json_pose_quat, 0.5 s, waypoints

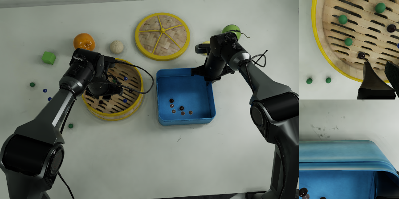R 423 -196 26, -8 0 -100, -2 -100 1, 3. L 365 173 93, -2 2 -100, -28 -96 -1, 27. Camera 56 34 855, 35 -1 -94, -7 -100 -1
{"right": {"position": [0.423, -0.196, 0.026], "rotation": [0.003, 0.999, -0.009, -0.041], "gripper": 0.003}, "left": {"position": [0.365, 0.173, 0.093], "rotation": [0.009, -0.990, 0.144, 0.010], "gripper": 0.027}}

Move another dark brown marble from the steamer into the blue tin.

{"right": {"rotation": [0.003, 0.999, -0.008, -0.041], "gripper": 0.000}, "left": {"position": [0.361, 0.190, 0.080], "rotation": [0.005, -0.990, 0.140, 0.021], "gripper": 0.028}}
